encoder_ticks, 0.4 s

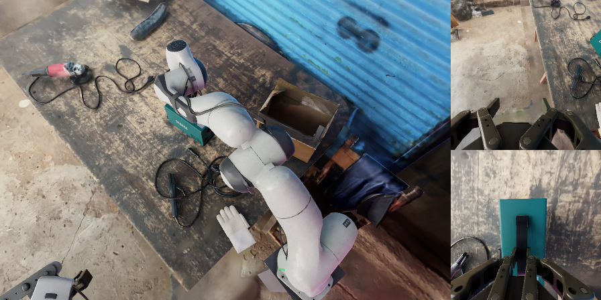R joints 8 50 -17 -61 13 108 -22, 768 -302 180, 0 -1 -100, 25 -97 1, 23. L joints 6 -65 5 -162 1 125 8, 346 331 401, 48 1 -88, 0 -100 0, 85. Camera 86 7 1222, 35 -27 -90, -60 -80 0
2135,2617,1856,1353,2196,3281,1795,23,2111,1307,2100,199,2058,3470,2141,85

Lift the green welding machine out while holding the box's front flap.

2136,2600,1856,1344,2199,3275,1788,46,2110,1312,2099,202,2057,3472,2140,85
